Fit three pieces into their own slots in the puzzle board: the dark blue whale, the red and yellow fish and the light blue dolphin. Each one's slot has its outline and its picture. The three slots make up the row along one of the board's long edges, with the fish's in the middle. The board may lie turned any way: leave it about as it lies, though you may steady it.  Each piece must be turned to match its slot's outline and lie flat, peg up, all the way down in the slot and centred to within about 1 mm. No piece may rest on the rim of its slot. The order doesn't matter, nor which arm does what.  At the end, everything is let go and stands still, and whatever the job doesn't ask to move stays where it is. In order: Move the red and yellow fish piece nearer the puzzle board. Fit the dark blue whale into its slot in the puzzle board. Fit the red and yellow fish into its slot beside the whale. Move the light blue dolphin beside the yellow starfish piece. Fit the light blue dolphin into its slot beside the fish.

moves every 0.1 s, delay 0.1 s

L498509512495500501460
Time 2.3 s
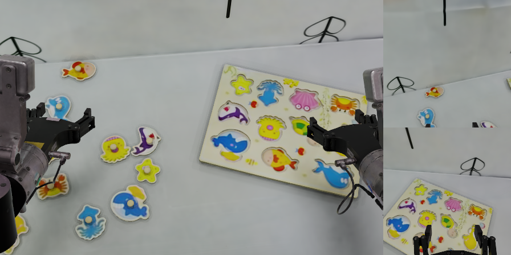C564 R561675343486559580598499518071e588665219 L450672344512556582599499486071e428667221

L495518523490500502460
L496513522492500501465
L497512522494501501484
L497518526492501501494e491492534
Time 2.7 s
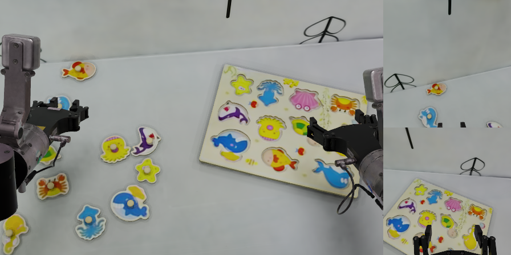C564 R561675343486559580598499518071e588665219 L448679351511565575599499486026e428666231

L495521530491501502500e488488540
L492512521495500503500
L494513521494500502500
L494519525492500502500
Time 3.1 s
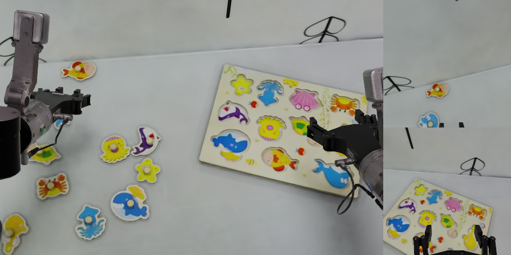C564 R561675343486559580598499518071e588665219 L448686360512573568599498485025e425662243

L490521531492500503500
L494513520495500502500
L496511518495500501500
L498513519494500501500
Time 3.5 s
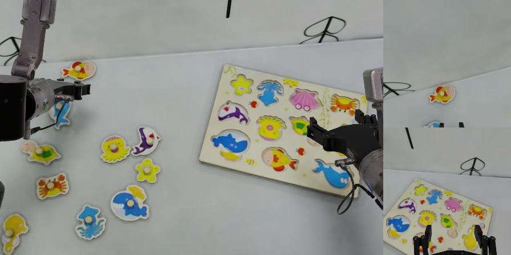C564 R561675343486559580598499518071e588665219 L444693369509579561599500485025e423657254

L497512519494500501500e495482527
L499509516496501501500e493482522
L492507514497500503500
L496506510497500501500
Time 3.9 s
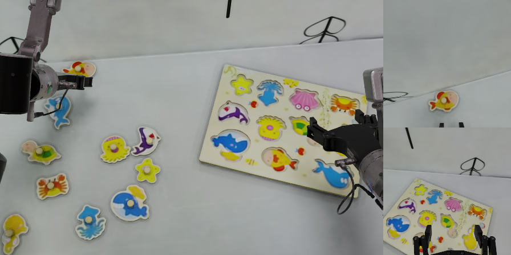C564 R561675343486559580598499518071e588665219 L444697375509583555599500485025e422652262

L499503506
L500502505497500501500
L500504506495500501500e498486515
L501503507495501501500e497482518
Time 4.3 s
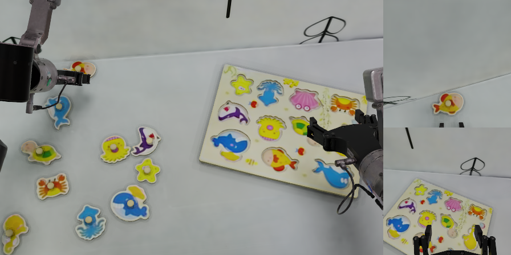C564 R561675343486559580598499518071e588665219 L444700377510586550599498484025e423648267

L493502508495500503500
L495503507495500502500
L501502504497500500500
L501500501
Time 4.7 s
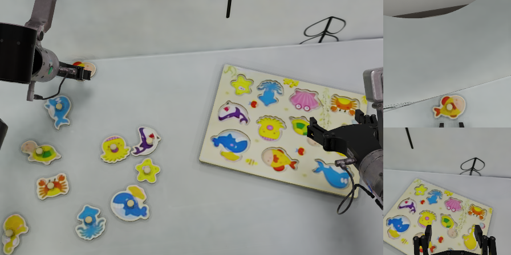C564 R561675343486559580598499518071e588665219 L442701380507589545599500484025e422643272

Le497496502
Le497496502
L496499502
L497499501
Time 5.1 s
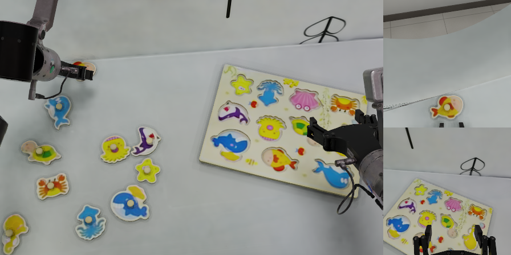C564 R561675343486559580598499518071e588665219 L442701380507589545599500484025e422642273

hold
hold
hold
hold
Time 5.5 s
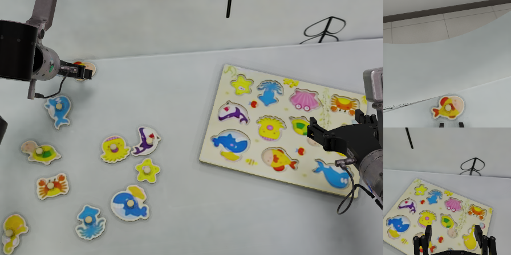C564 R561675343486559580598499518071e588665219 L443701380508589545599499484025e422642273

hold
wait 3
L501503511
L502505520
L505503515
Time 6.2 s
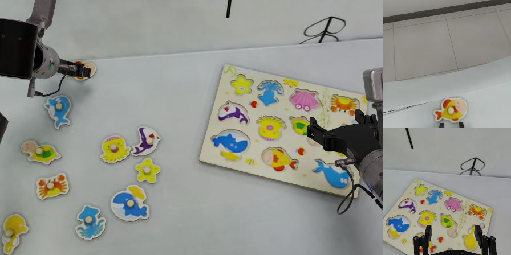C564 R561675343486559580598499518071e588665219 L442702383507589545599500485025e423640275

L505505510
L504510509
L504510509
L504507507e506488510
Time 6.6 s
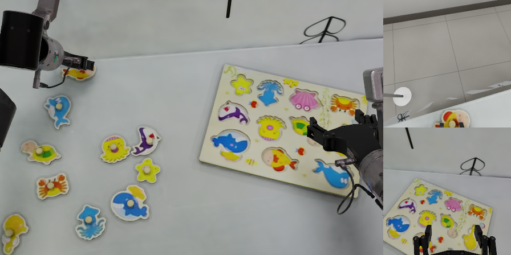C564 R561675343486559580598499518071e588665219 L442705388507589545599500485025e427636280

L504507504e503491507
L499507502
L500509500
L504508500
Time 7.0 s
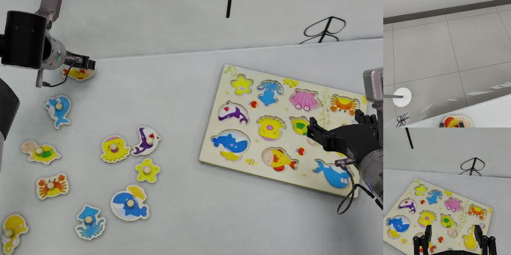C564 R561675343486559580598499518071e588665219 L442707389507589545599500485025e428634282

L503508500
L503505500
L503503499
L504501499
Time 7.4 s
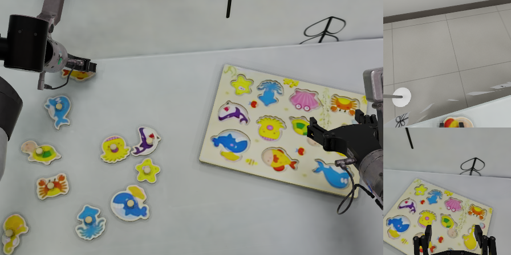C564 R561675343486559580598499518071e588665219 L442709389506589545599500485025e429634283

L504501499
L504501499
L503501499
L503501499
L501501499
hold
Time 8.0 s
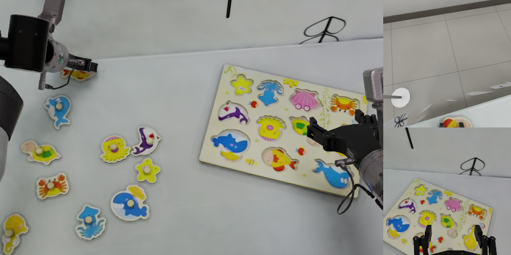C564 R561675343486559580598499518071e588665219 L443709389507589545599500485025e429634283

hold
L500501500500500500476
L500501500500500500476
L500500500500500500486
L500500500500500500490
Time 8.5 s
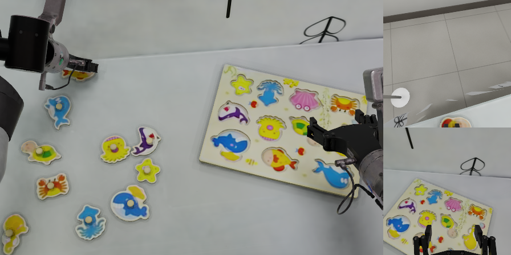C564 R561675343486559580598499518071e588665219 L443709389507589545599500484011e429634283

L500500500500500500490
L500500500500500500490
L500494500
L500488500
L498478501
L497471501
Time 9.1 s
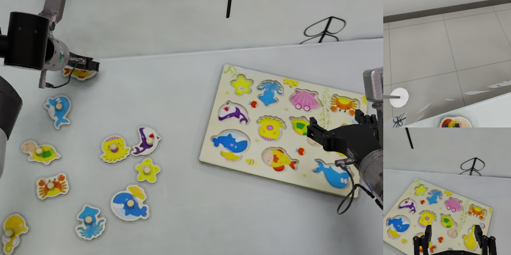C564 R561675343486559580598499518071e588665219 L444705388508589544599499484011e428634282

L497480502
L497491503
L496498501
L497498501
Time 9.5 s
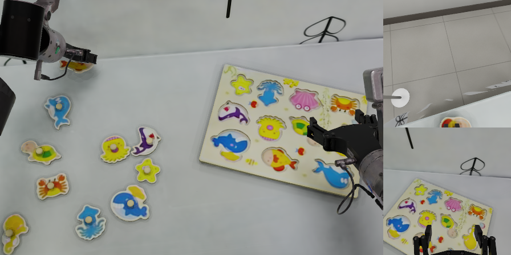C564 R561675343486559580598499518071e588665219 L444701389508589545599499484011e426633282

L497498501
L497499501
L498499501
L498499501
hold
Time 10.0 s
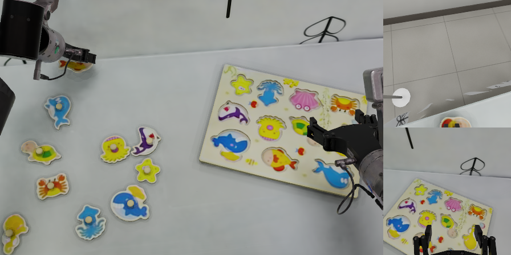C564 R561675343486559580598499518071e588665219 L444700389508589545599499484011e426633282

hold
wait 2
L510500489500508501490
L521500478500515501490
L520502480499512500490
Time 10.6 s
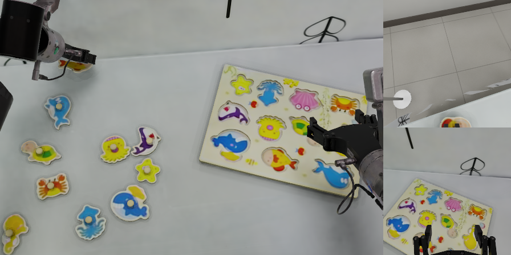C564 R561675343486559580598499518071e588665219 L447699386511589545597501475011e424634280

L519503479499510499490
L524502475499512499490
L528503470499514500490
L518503481500509500490e486496494
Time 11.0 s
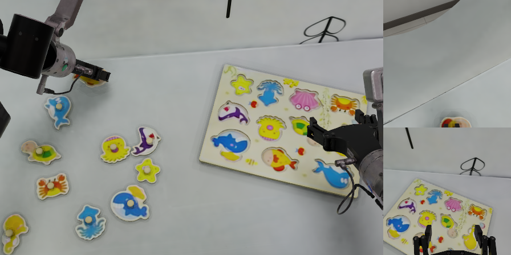C564 R561675343486559580598499518071e588665219 L454700379517589543593501463011e418635276

L518502480499509499490e486493496
L518500477500512501490
L527500474500514500490
L528502472500514500490
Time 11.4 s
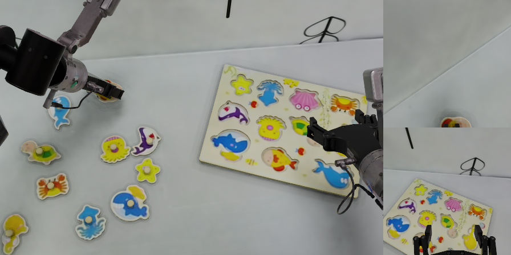C564 R561675343486559580598499518071e588665219 L463700370523589539585501448011e413634273

L528502470499514499490
L525502473499513499490e490490499
L524502474499514500490e491487501
L524500473500516501490
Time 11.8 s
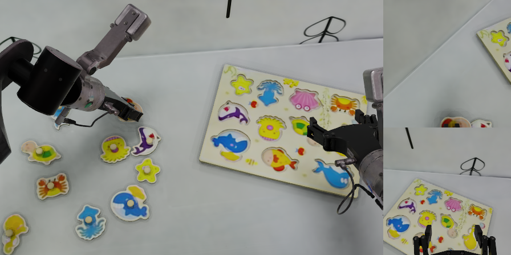C564 R561675343486559580598499518071e588665219 L472700360530589535576500435011e410632272

L523499476500513500490
L523500475499513499490
L525500473499516499490
L520500478499513500490
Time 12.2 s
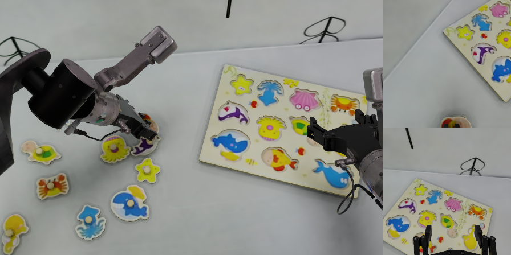C564 R561675343486559580598499518071e588665219 L482700350536589527559500420011e408629273

L520500478500513500490
L525500474500517499490
L520500478499513499490e501489506
L518500479499513500490e503489508
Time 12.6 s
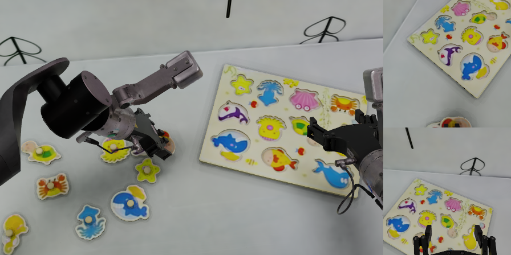C564 R561675343486559580598499518071e588665219 L490700342541589520544500410011e408626275

L522500476500517501490
L528500470499520500490
L527499471499520500490
L524500473499520500490
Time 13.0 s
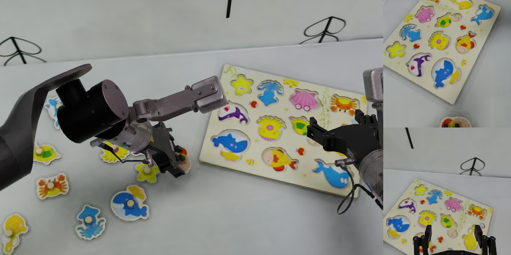C564 R561675343486559580598499518071e588665219 L498700334544589512524501403011e410622278

L523500474499520500490
L521500475499520500490
L520500477499520500490
L518500478499520500490
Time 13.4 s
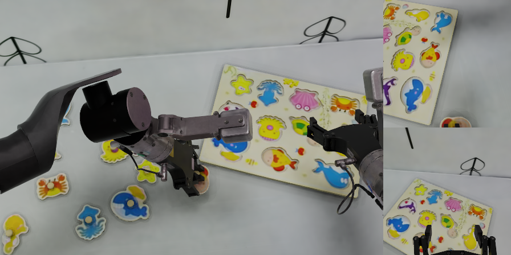C564 R561675343486559580598499518071e588665219 L508700324546589497493500400011e415619283

L517500479500520500490
L516501481500520501490
L515502481499520501490
L513504484499520500490
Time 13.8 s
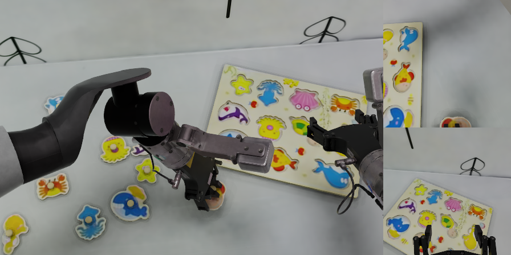C564 R561675343486559580598499518071e588665219 L515700317543589485466501406011e422617287

L511506485499520501490
L508509487499519501490
L507510489500519501490e522504506
L503507494500512501490
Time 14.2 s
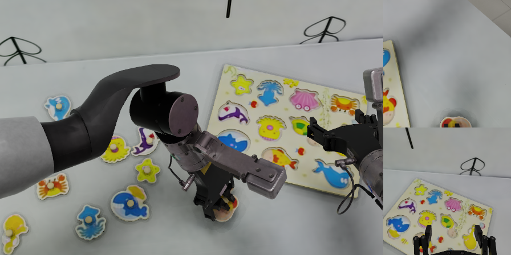C564 R561675343486559580598499518071e588665219 L518703313537589475442501419011e430617290

L503507493499511501490
L501508493499514501490
L501508494499512501490
L500508495499513501490
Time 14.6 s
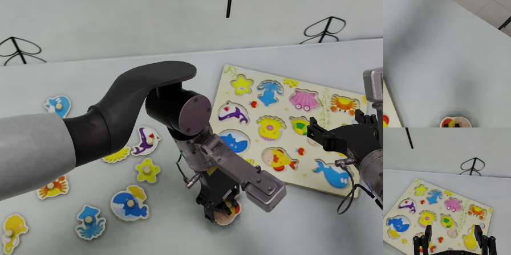C564 R561675343486559580598499518071e588665219 L520705312533589469430501429011e436617292

L500508495499517501490e524496505
L500506496499512501490e520493505
L498504499500512502490
L497505499500517501490
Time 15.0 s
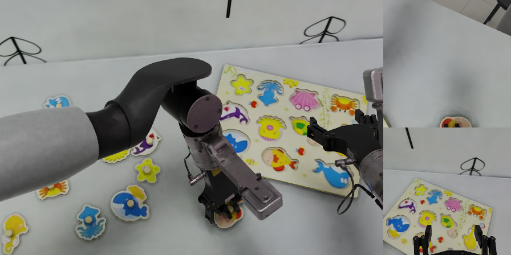C564 R561675343486559580598499518071e588665219 L520707311527589463418501443011e444616293

L499504497500520501490
L499504497499519501490
L499503498499511501490
L499503498500504501490e509496501
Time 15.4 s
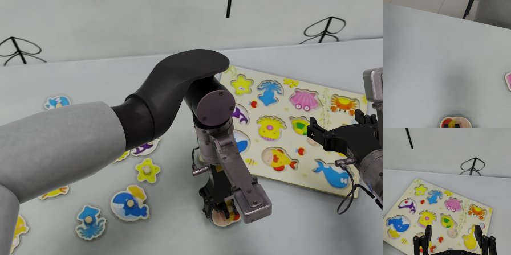C564 R561675343486559580598499518071e588665219 L520708311518589458407501463011e451617294

L497502498e504495501
hold
hold
hold
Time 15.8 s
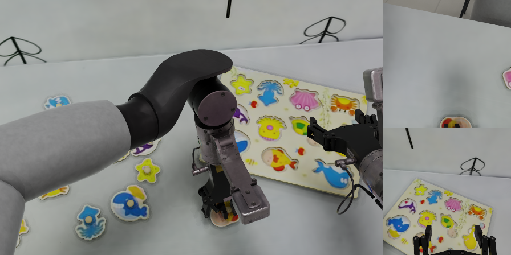C564 R561675343486559580598499518071e588665219 L519709311516589458406501465011e452616294

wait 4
L500499499500500501514
L500499499500500501514
L500492500500500500512
L499485500
L493478518e502482504
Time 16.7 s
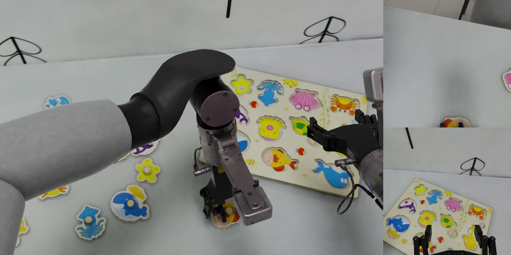C564 R561675343486559580598499518071e588665219 L520706310516589457406500465024e453614294

L487474535e510483503
L488484531
L496495512
hold
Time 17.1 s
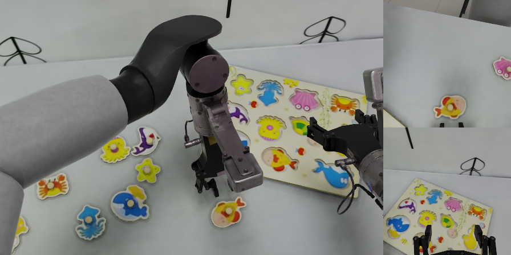C564 R561675343486559580598499518071e589665219 L517700319517589458406501465024e454610295

hold
hold
R515498500500500500460 L484501500501508501500
R529496500500500500460 L469501500504515502500
R526498500500501499464 L475500502503510502500
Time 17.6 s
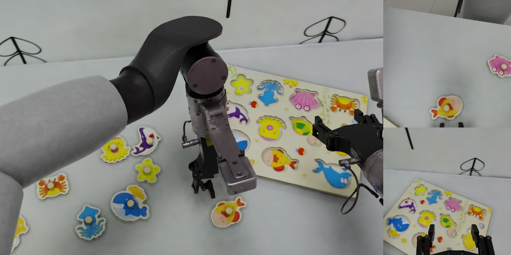C564 R566674343485559580598499519042e591664219 L510700318510590458403500476024e452609295

R516500500500501499482 L479499502503510500500
R511500499500500500493e515493498 L473501502504515500500e492479502
R509500499e515493498 L468500503505518500500e491475502
R506501499 L467499504506518501500
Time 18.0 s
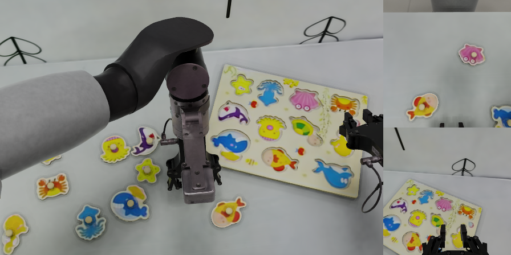C564 R570674343485558580598499519025e595663218 L502701318503592461400500492024e448605296

L472500502506518499500
L476500501505518498500
L479499500504518498500
Re510495501 L482499500504517498500e486491498
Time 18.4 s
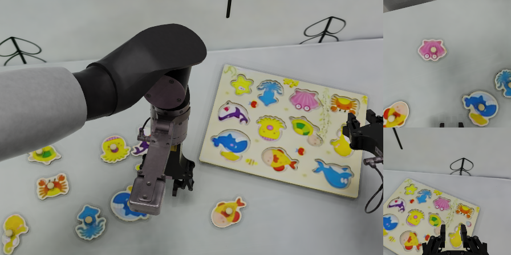C564 R571674343486559580598499518025e597662218 L490701319493595469402499520024e443599295

Re512494501 L492498499502509498500e492493499
L492498500502510498500
L490500501503513498500
L493499499502510498500
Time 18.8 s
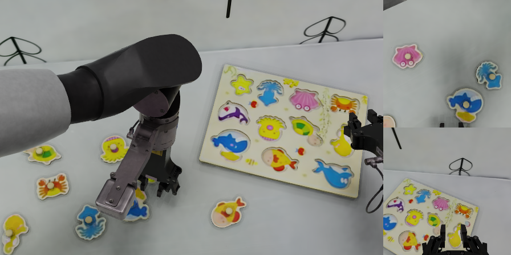C564 R571674343486559580598498518025e599660218 L484701320489596476407499538024e438597295

L496500498502510497500
Re512493501 L496500498502511497500
Re514492502 L496500497502511497500
L497500498502514496500
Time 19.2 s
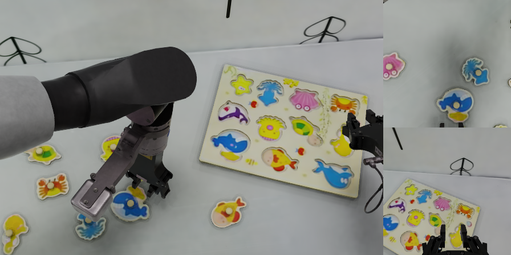C564 R571674343486559580598498518025e601659218 L480701320486598483416498554024e432598293

L497500498502517495500e484502496
L499500496502517495500e485502496
L499499497503518496500
Re510493502 L502499497501510496500
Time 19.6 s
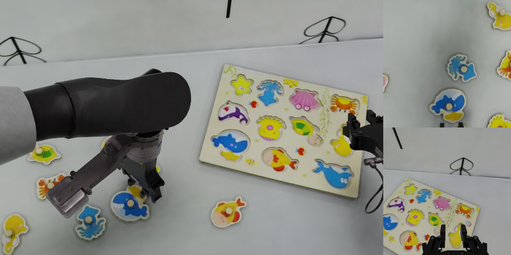C564 R571674343486559580598499518025e603658218 L478701321487599492433498574024e428599292

Re510494502 L503500495499502498500
L502500499e501496501
hold
hold
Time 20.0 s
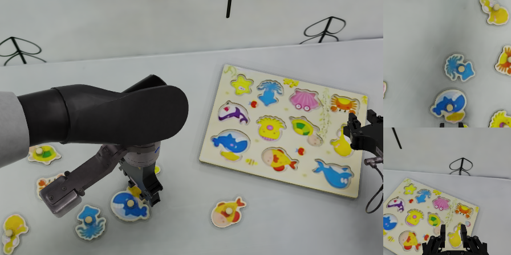C564 R571674343486559580598498518025e605657219 L479701319488599491434499576024e426600291

hold
hold
hold
hold
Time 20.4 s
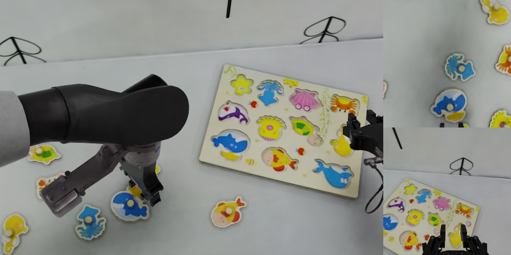C564 R571674343486559580598499518025e605657219 L479701319489599491434500575024e426599291

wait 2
L494506495
L489511491
L487513487
L490511489e499489500
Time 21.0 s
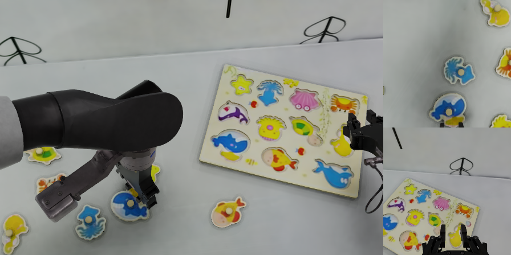C564 R571674343486559580598499518025e605657219 L476704317489599492434499575024e425599291

L494507493e506482502
L495504499
L497506499
L499508497
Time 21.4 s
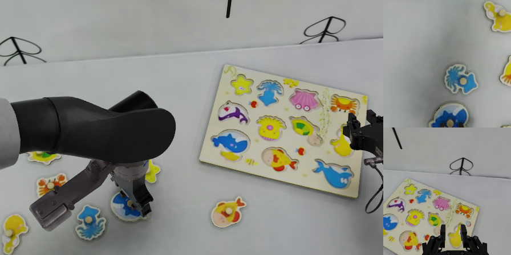C564 R571674343486559580598499518025e605657219 L475706316489599491434499575024e425596291

L499509497e510492503
L499509498e511491503
L496506501
L498504500
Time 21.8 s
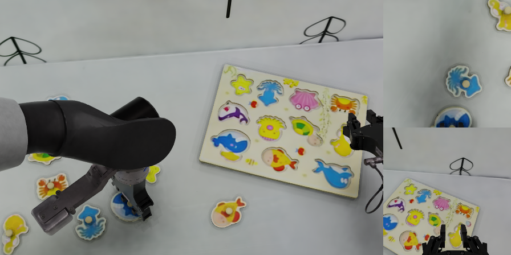C564 R571674343486559580598499518025e605657219 L474710315489599491434499575024e428595292

L500502498
L500502498
L500501498
L500501498
L500501498
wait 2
L499501499500500500477
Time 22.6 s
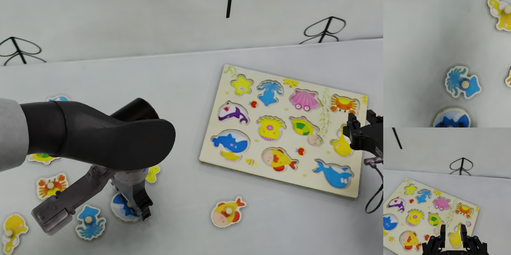C564 R571674343486559580598499518025e605657219 L474710315489599491434500575024e428595292

L499501499500500500477
L499500501500500500486
L499500501500500500490
L499500501500500500490
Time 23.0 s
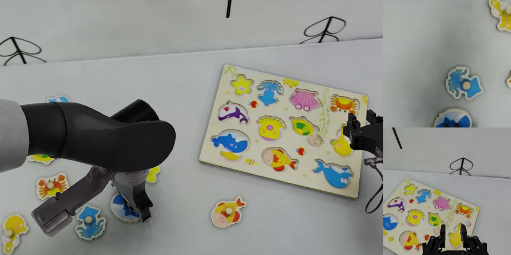C564 R571674343486559580598499518025e605657219 L474710315489599491434500575011e428595292

L500500501500500500490
L500494501
L500488500
L501477501
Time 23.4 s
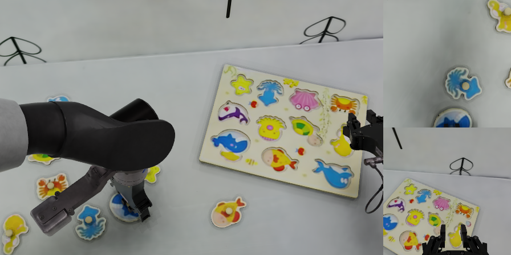C564 R571674343486559580598499518025e605657219 L474709314489599490434500575011e427594292

L501470503
L500480504
L500492503e502489499
L499498501e504493500
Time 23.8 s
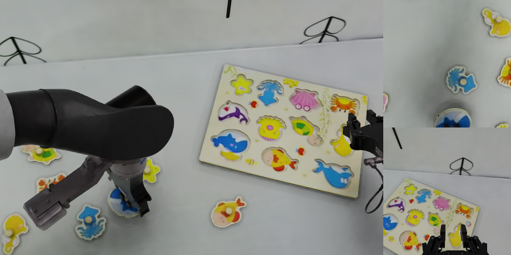C564 R571674343486559580598499518025e605657219 L474702315489599491434500575011e426589291

L501498501
hold
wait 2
L501499500500482500490
L501500500500463500490
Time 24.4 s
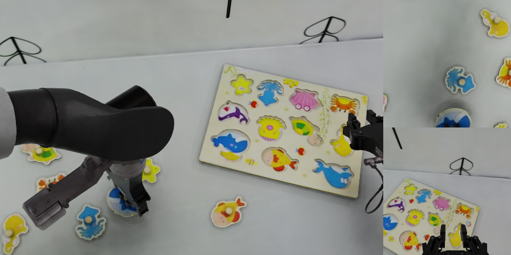C564 R571674343486559580598499518025e605657219 L475701314490599489431501572011e427588291

L495500506502457502490
L494500505501457502490e484506495
L494500503501457502490e476514494
L497501499500456500490
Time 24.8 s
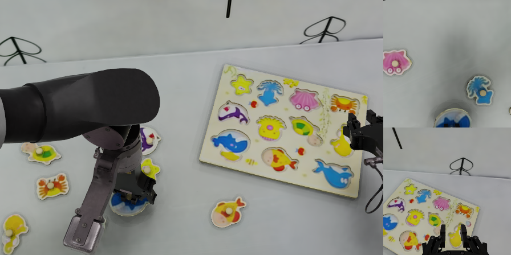C564 R571674343486559580598499518025e605657219 L475701315499599487401500511011e424587290

L498500498499456500490
L497500499499457501490
L497501499499457501490e477516490
L498501498499457501490e475518489
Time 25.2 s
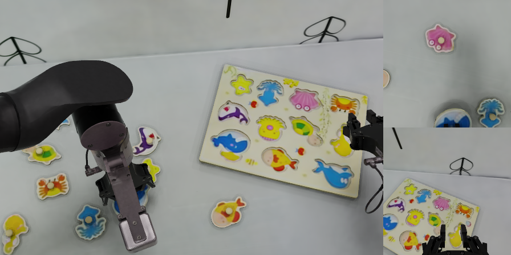C564 R571674343486559580598499518024e605657219 L475701316506599488410500456011e418590287

L512501503499467500490
L525501511499478500490
L522500511500489499490
L522501512500488500490
